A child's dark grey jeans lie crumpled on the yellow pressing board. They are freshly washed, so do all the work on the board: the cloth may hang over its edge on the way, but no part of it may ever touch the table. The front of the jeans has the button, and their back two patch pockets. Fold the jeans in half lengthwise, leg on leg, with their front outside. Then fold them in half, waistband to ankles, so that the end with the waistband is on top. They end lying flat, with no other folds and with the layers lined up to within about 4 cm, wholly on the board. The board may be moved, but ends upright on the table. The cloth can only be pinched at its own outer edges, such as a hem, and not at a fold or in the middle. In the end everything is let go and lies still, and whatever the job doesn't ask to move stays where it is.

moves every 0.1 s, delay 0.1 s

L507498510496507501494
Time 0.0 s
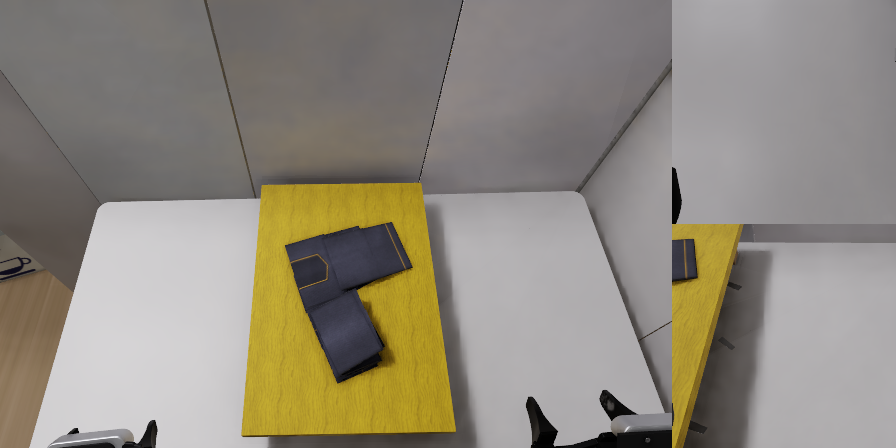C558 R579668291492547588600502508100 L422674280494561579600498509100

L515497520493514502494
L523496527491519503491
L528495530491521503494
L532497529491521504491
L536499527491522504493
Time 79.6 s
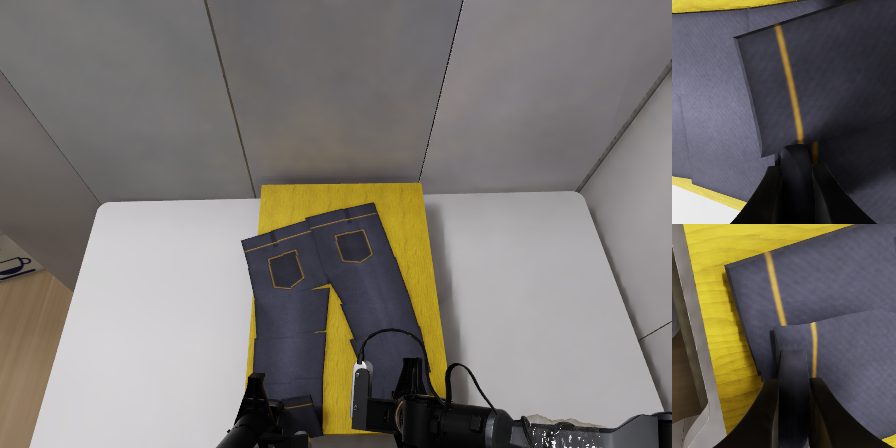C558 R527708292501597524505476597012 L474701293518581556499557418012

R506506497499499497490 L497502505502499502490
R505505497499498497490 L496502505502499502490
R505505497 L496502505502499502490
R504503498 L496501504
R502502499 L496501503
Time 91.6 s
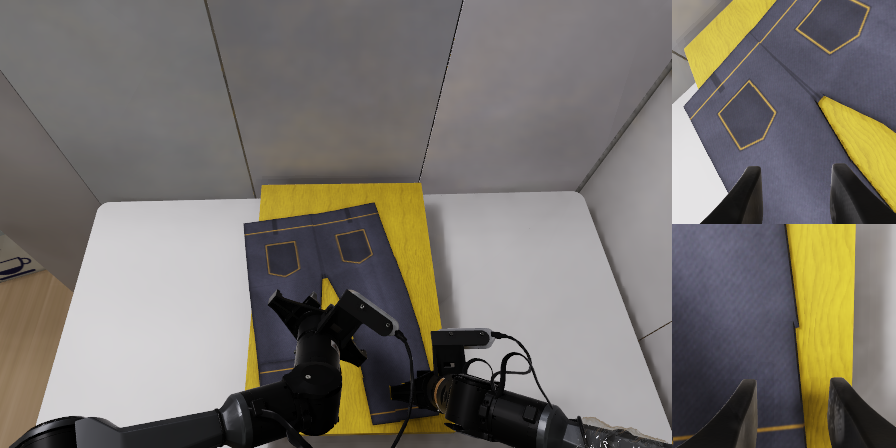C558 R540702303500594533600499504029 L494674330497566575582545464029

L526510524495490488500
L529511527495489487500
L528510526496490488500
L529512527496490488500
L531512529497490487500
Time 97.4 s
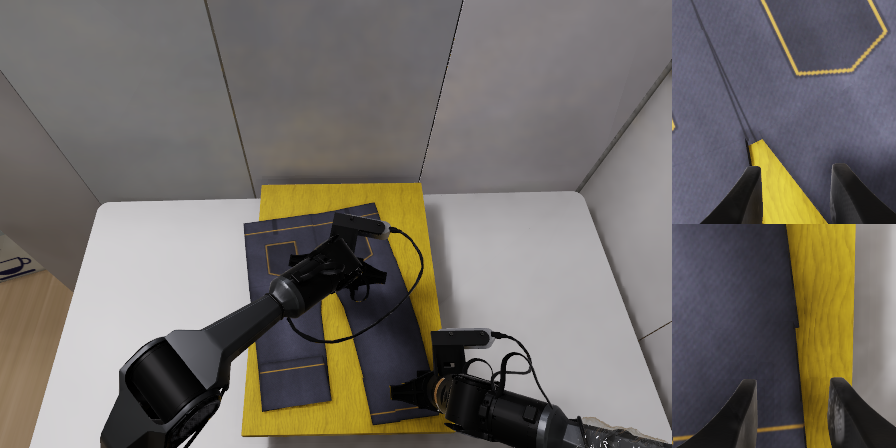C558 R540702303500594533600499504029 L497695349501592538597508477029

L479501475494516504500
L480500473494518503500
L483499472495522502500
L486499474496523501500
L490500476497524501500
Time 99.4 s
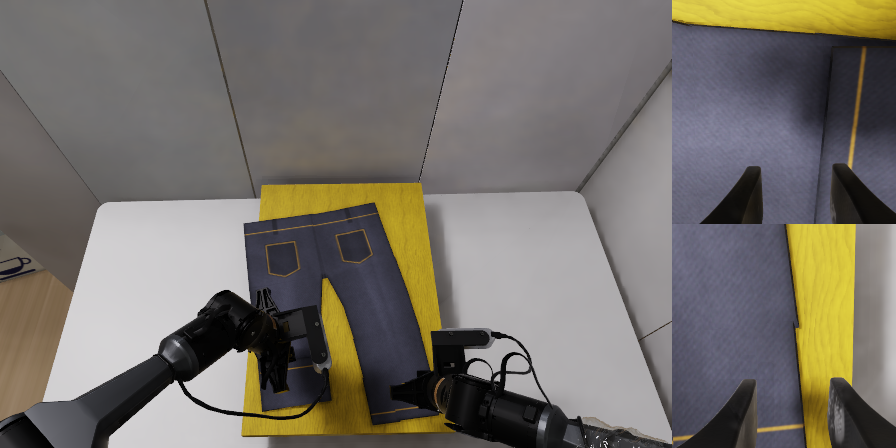C558 R540702303500594533600499504029 L478699317520597515520511403029

L499503490498506498500
L499502490499506498500
L500502492499504498500
L502501495
L503500497
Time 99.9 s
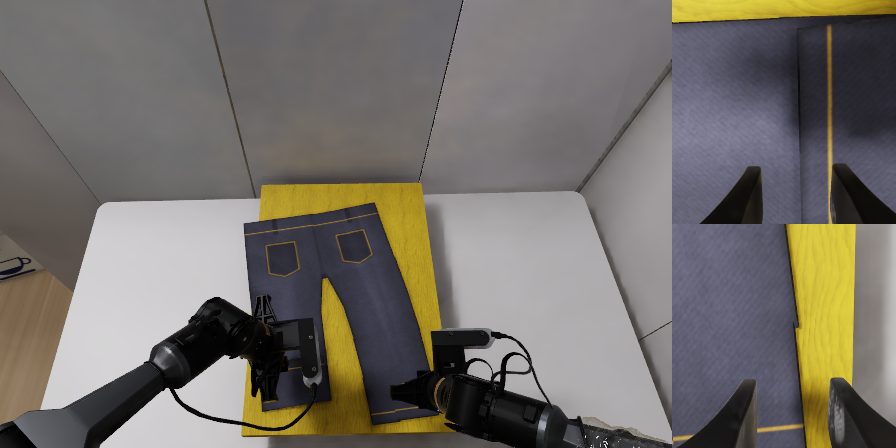C558 R540702303500594533600499504029 L477700314522597513511511401029

L503500498
L503500498
L503500498498498498500
L503500498
L502500499
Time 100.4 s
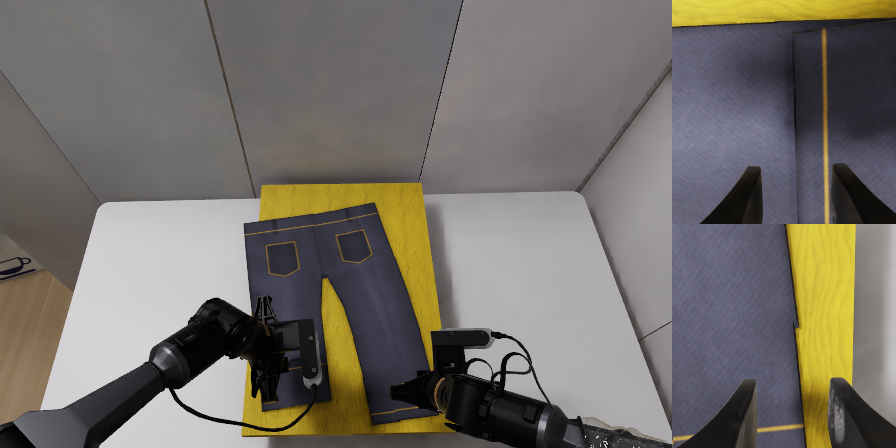C558 R540702303500594533600499504029 L477699314523596512513510401029

hold
hold
hold
L500509500
L500516500
L500520499
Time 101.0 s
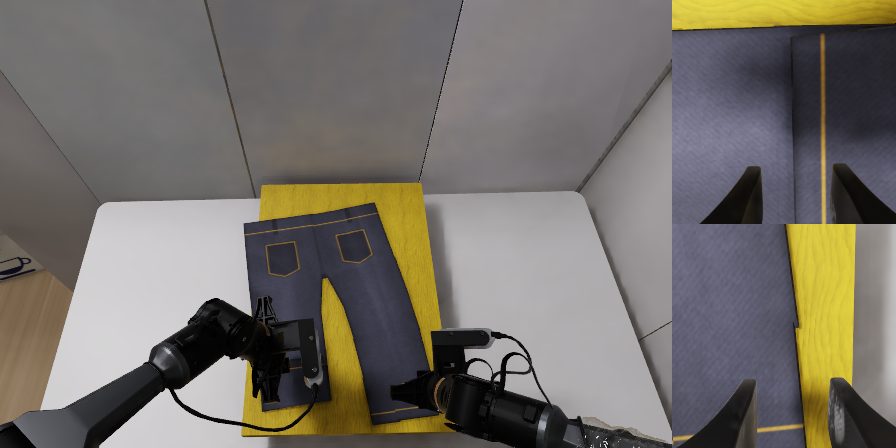C558 R540702303500594533600499504029 L478701314524596513513510401029

L499519499
L499516500
L500513501
L500512501
L500512500
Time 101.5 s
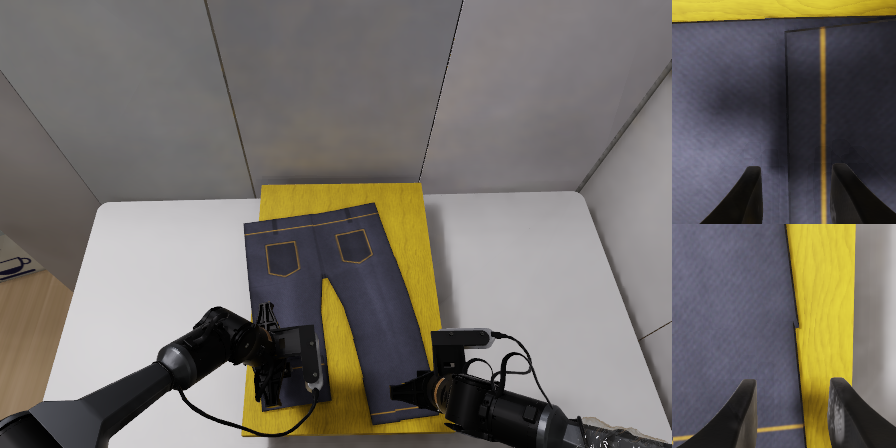C558 R540702303500594533600499504029 L478706314524596513513510401029

L499512500
L499512500
L499509500499501500470
L499507500499501500470
L499506500499501501484
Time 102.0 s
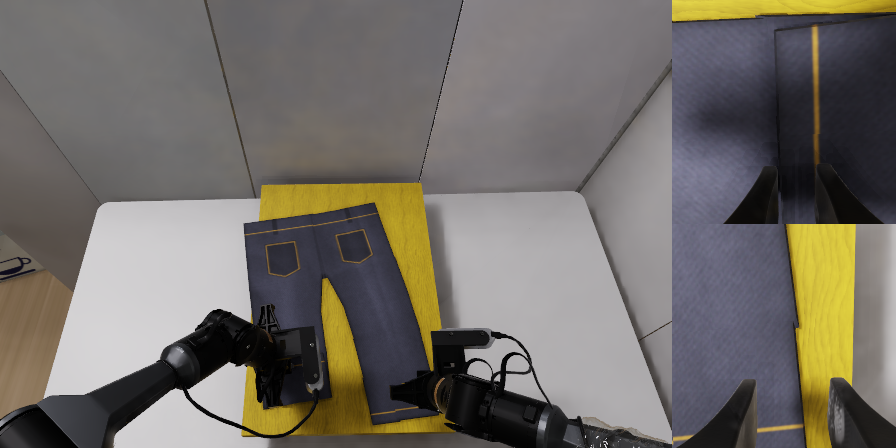C558 R540702303500594533600499504029 L478708314525596513513510401012

L498506498499501502489
L498506498499501502489
L497506498499501502489
L497505498
L497505498
L498505498
L498505498
L497505498
L497505498
L497505498
L498505498
R493499513498499500500 L497500496507500503490
R487498525497498501500 L497496494515500504490
R480497536497496502495 L497491492521501504490
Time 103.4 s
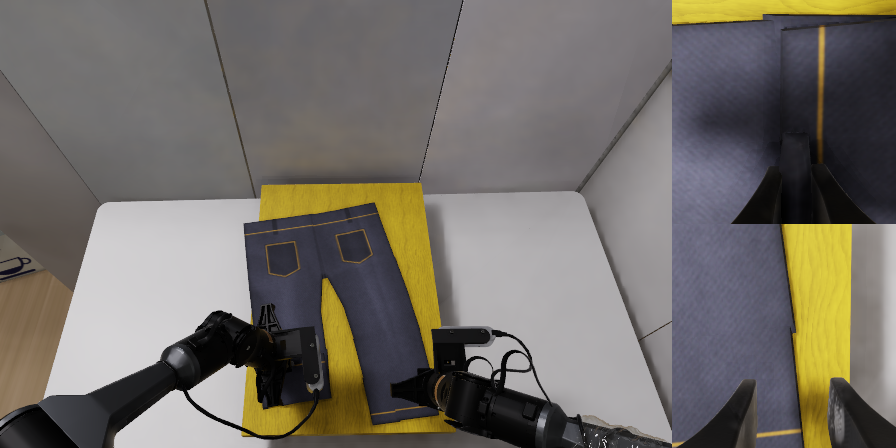C558 R540702306500595532600498503029 L478708314524595519513517402012

R475497539497495503495 L497488491523502503490
R480498528497496503500 L498489495517501501490
R480499528497496503495 L500485497517501500490
R478499532497496504495 L502481497519502499490
R480499528497497504500 L503482498517502498490
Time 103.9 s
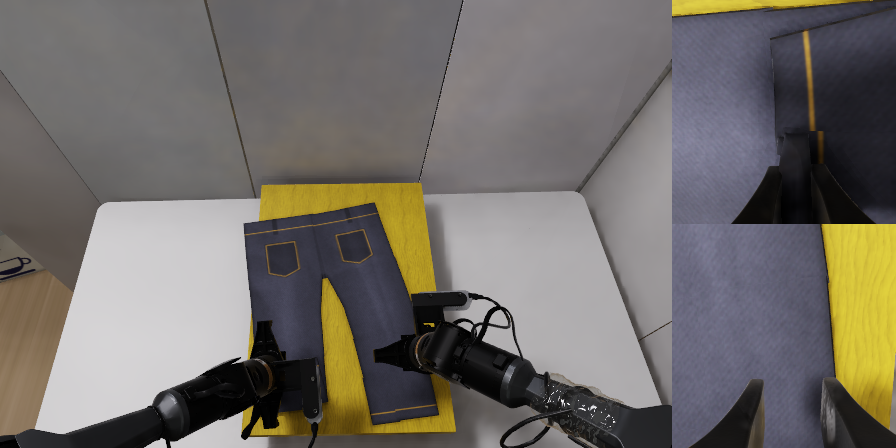C558 R532701319497596528600501508021 L476706310518589541508541409011

R475499528497496505500 L502481498519503499490
R471499529496496506500 L502479496521503500490
R476500523497496505500 L501482497517501499490
R471501519497496505495 L499483500516500499490
R465502517497496506495 L499484500515499498490
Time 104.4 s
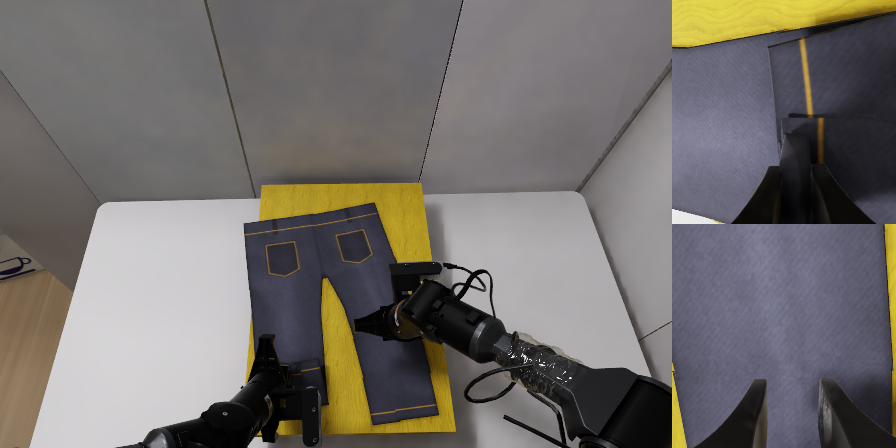C558 R523701329490597524599507512019 L477701308520578559503560420011

R459502518497495507500 L499484499515499498490
R455504513497494507500 L499484499514499497490
R453505508497494507500 L500485499513499497490
R451505505497493507500 L500486499513499497490
R462504502498494505500 L500487501510499497490
